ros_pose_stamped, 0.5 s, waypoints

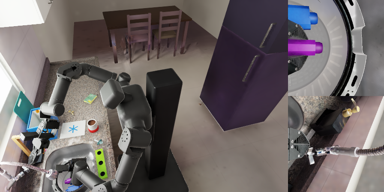R 602 76 208, 59 43 -68, 59 -81 0, 0. L 471 87 -127, 42 -1 -91, -2 -100 0, 33. Camera 96 690 1164, -19 -70 -69, -96 26 0
right_pose: {position: {x: 0.6021, y: 0.0757, z: 0.2076}, orientation: {x: -0.872, y: -0.284, z: -0.378, w: 0.124}}
right_gripper: {position: 0.0000}
left_pose: {position: {x: 0.4708, y: 0.0873, z: -0.1274}, orientation: {x: 0.977, y: -0.009, z: 0.212, w: 0.004}}
left_gripper: {position: 0.0328}

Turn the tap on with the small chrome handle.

right_pose: {position: {x: 0.6279, y: 0.1044, z: 0.1716}, orientation: {x: -0.872, y: -0.284, z: -0.380, w: 0.120}}
left_pose: {position: {x: 0.4708, y: 0.0872, z: -0.1273}, orientation: {x: 0.977, y: -0.009, z: 0.212, w: 0.004}}
left_gripper: {position: 0.0000}
